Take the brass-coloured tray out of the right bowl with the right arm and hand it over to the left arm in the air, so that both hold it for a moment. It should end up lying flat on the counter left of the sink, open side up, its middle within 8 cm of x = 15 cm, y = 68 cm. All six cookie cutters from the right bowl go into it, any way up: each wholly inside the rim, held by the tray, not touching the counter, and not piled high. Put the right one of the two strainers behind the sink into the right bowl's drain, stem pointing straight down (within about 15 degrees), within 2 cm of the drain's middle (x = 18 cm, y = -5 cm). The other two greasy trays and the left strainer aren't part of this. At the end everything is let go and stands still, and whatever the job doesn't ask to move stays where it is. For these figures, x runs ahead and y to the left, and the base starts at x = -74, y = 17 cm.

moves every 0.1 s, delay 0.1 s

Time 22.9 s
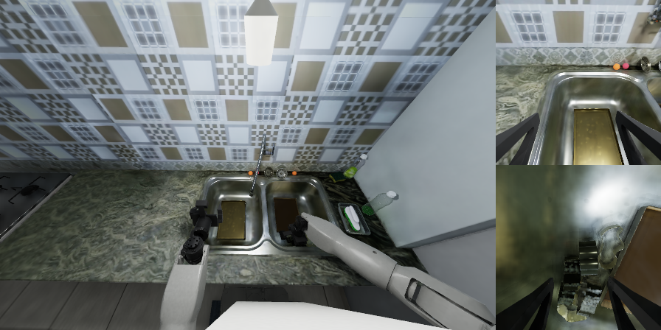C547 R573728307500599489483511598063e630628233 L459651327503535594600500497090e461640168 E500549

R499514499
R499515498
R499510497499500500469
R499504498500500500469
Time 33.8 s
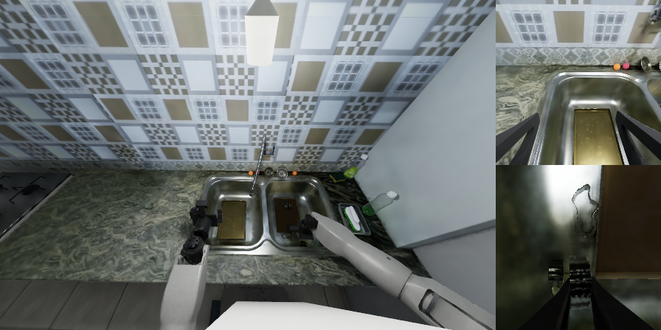C547 R583725312500600500505500600022e633627227 L459651327503535594600500497090e461640168 E500549

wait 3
R495500513
R489500525500499500490
R482498537
R479495540502498501490
R479496537
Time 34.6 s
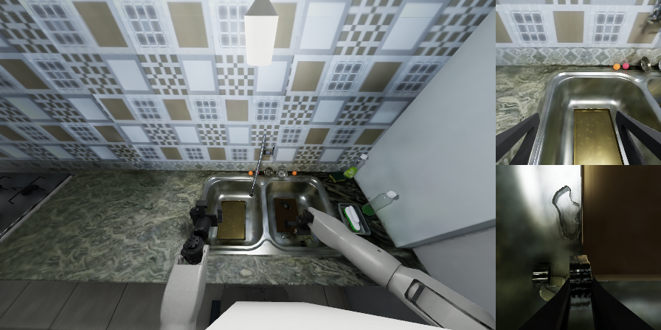C547 R582725320501600499506501600022e628629233 L459651327503535594600500497090e461640168 E500549

R480498534
R483500534500498500490
R481499535
R480497536501498501490
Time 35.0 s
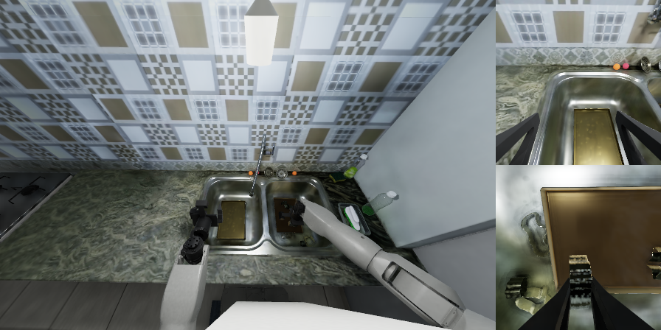C547 R575725333500600499505501600022e620630243 L459651327503535594600500497090e461640168 E500549

R480497536501498501490
R482499533
R483501532501498500490
R486506524
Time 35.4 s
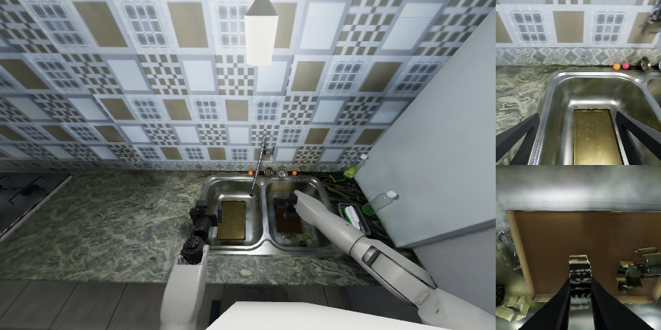C547 R569725345500600499503501600022e611631253 L459651327503535594600500497090e461640168 E500549

R489510516
R494516507
R497521501
R499514499499499500514
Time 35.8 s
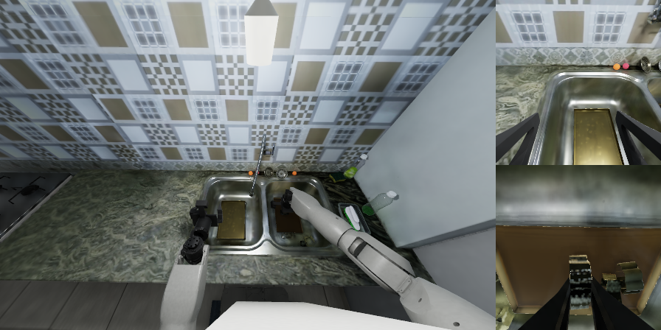C547 R566729351499600501502500600022e603631259 L459651327503535594600500497090e461640168 E500549

R499505500499499500513
R498500501500499500510
hold
hold
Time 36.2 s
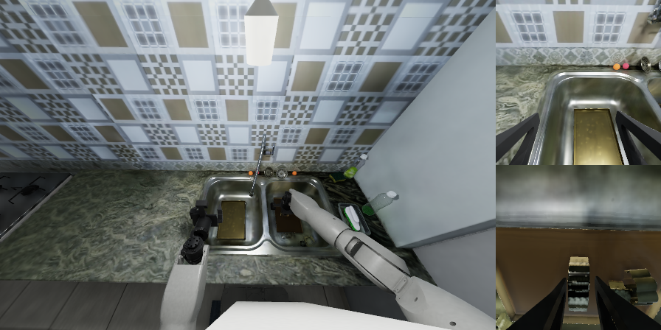C547 R566732350500600499502501600033e602631259 L459651327503535594600500497090e461640168 E500549

hold
R500480501
R499460501
R502468502
R508489503
R507501500
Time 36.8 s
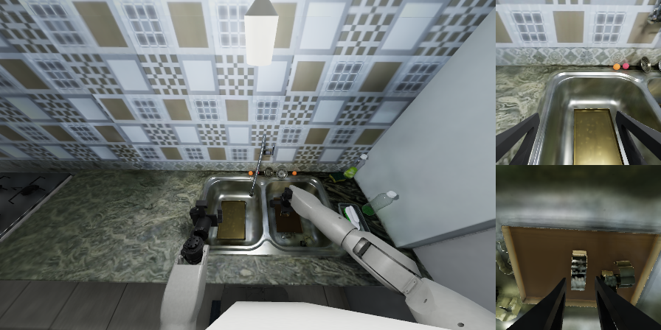C547 R564722351499600500499500600033e607630258 L459651327503535594600500497090e461640168 E500549

R503502498
R501502498
R501502498
R501501499
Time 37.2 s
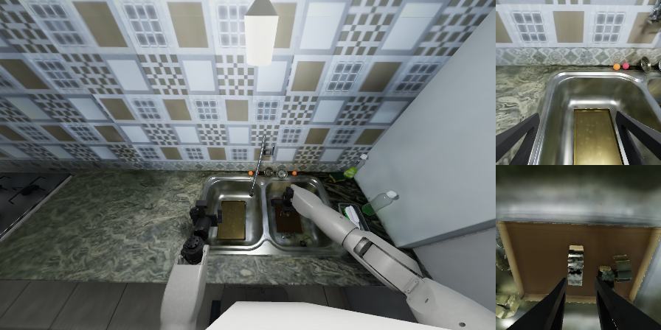C547 R566722351499600500500500600033e607629258 L459651327503535594600500497090e461640168 E500549

hold
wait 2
R506500487
R512499474499501500500
R519501463
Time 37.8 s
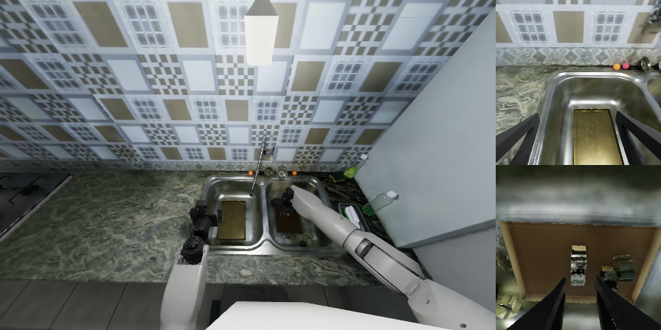C547 R566721349499600500500500600033e609630256 L459651327503535594600500497090e461640168 E500549

R522503462
R522501464498501500500
R520500465498502500500
R517499467
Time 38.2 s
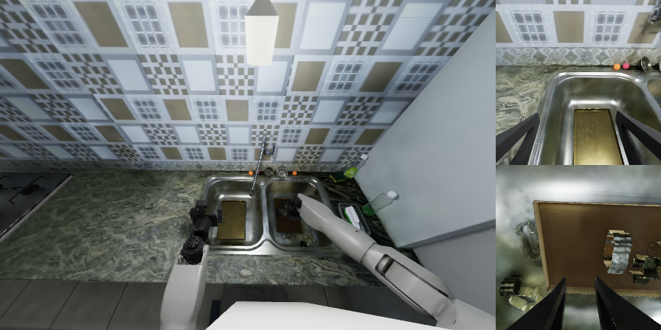C547 R573722335500600498502502600033e619630246 L459651327503535594600500497090e461640168 E500549

R517499466498501500500
R518500464
R518499465498501500500
R518499465
